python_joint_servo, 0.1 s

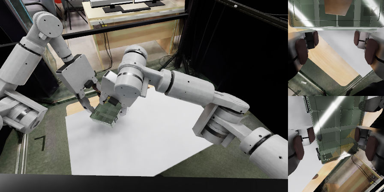R joints 164 -115 19 67 53 -86 107, 498 176 87, 24 35 -91, 36 84 41, 101. L joints -140 -83 124 -86 -51 119 61, 530 269 66, -9 -21 -97, -93 36 1, 101. Torso joints 183. Base. Head 0 50. Camera 60 -1 717, 64 0 -77, 1 -100 1
right.servo_j([2.857, -2.013, 0.337, 1.168, 0.920, -1.498, 1.863])
right.gripper.move(0.101)
left.servo_j([-2.438, -1.451, 2.159, -1.506, -0.882, 2.073, 1.065])
left.gripper.move(0.101)
torso.move(0.183)
base.move(0.000, 0.000, 0.000)
head.move(0.000, 0.872)

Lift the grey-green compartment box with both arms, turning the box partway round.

base.move(0.007, -0.007, 0.013)
head.move(0.000, 0.870)
